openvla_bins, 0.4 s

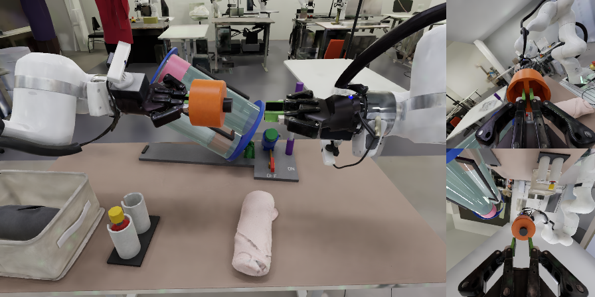R 99 -78 519, -99 -5 16, -15 68 -72, 33. L -54 -98 528, 99 9 -10, -13 87 -48, 11. Camera 568, -2 -82 -57

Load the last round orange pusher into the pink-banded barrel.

130 116 154 124 146 113 101 99 108 137 118 118 137 1
